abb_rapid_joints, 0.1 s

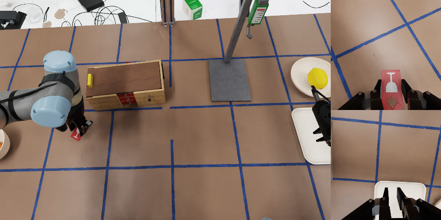R joints 59 -107 129 -114 -90 234, 360 -439 180, 0 0 -100, 100 8 0, 19. L joints -85 -105 -116 -63 104 -150, 440 341 69, -26 21 -94, 46 88 7, 39. Camera 177 -12 798, 42 4 -91, -2 -100 -5
T_ROB_R: MoveAbsJ [58.7,-107.0,129.4,-113.6,-90.0,233.8], vmax, fine, tool0;
T_ROB_R: g_MoveTo 18.9;
T_ROB_L: MoveAbsJ [-84.9,-104.8,-116.3,-63.2,103.7,-150.0], vmax, fine, tool0;
T_ROB_L: g_MoveTo 39.2;

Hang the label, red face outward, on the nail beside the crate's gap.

T_ROB_R: g_MoveTo 18.3;
T_ROB_L: MoveAbsJ [-86.2,-102.2,-119.8,-56.8,100.8,-153.3], vmax, fine, tool0;
T_ROB_L: g_MoveTo 0.0;
